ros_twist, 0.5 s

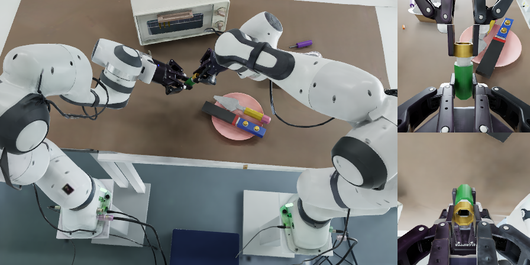R 385 27 153, -3 59 -81, -100 -5 0, 26. L 382 58 106, 6 -81 -58, -100 -7 0, 26. Camera -223 -1 1111, 38 1 -92, 7 -100 2

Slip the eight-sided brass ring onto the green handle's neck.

right_twist: {linear: {x: -0.002, y: 0.004, z: -0.010}, angular: {x: 0.00, y: 0.00, z: 0.00}}
right_gripper: {position: 0.000}
left_twist: {linear: {x: 0.001, y: -0.001, z: 0.002}, angular: {x: 0.00, y: 0.00, z: 0.00}}
left_gripper: {position: 0.000}
